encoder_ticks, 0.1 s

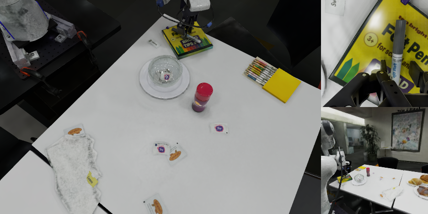R joints 56 40 -12 -111 15 149 24, 443 425 36, -1 1 -100, -15 99 2, 40. Camera 801 -134 653, -30 34 -89, 74 67 1
2682,2500,1913,789,2216,3747,2321,40

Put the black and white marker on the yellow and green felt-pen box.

2684,2502,1909,791,2213,3748,2322,40
